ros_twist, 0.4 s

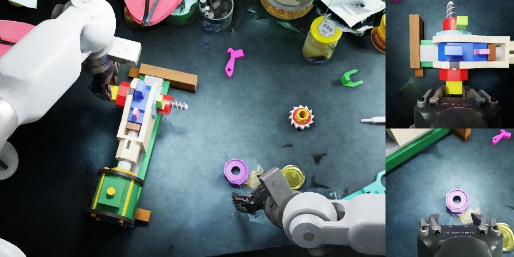R 317 -145 49, 46 18 -87, 35 -94 -1, 67. L 577 103 126, -3 -1 -100, -89 45 2, 33. Camera 91 33 1278, 30 -7 -95, -23 -97 0

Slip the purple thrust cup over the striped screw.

right_twist: {linear: {x: 0.026, y: 0.005, z: -0.020}, angular: {x: 0.00, y: -0.01, z: -0.01}}
right_gripper: {position: 0.068}
left_twist: {linear: {x: 0.000, y: 0.000, z: 0.000}, angular: {x: 0.00, y: 0.00, z: 0.00}}
left_gripper: {position: 0.000}
